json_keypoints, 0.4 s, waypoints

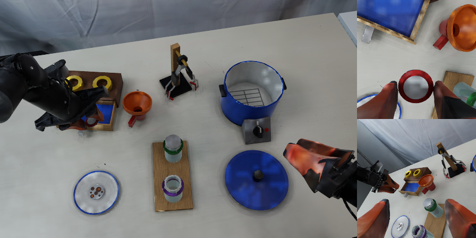R 161 -194 295, 83 50 -24, 27 -74 -62, 54. L 390 154 133, 11 -33 -94, 11 -93 34, 35. Camera -9 39 743, 50 -11 -86, -21 -98 0
{"right": {"points": [60.4, -254.1, 323.4, 150.6, -167.0, 318.0, 170.4, -221.6, 272.3]}, "left": {"points": [376.8, 193.3, 245.7, 393.4, 128.4, 142.5, 387.2, 179.4, 123.9]}}

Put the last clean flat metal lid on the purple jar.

{"right": {"points": [22.0, -257.7, 333.7, 89.7, -156.6, 364.9, 114.4, -180.0, 299.0]}, "left": {"points": [283.4, 148.5, 304.7, 308.2, 59.3, 225.3, 287.8, 88.0, 198.8]}}
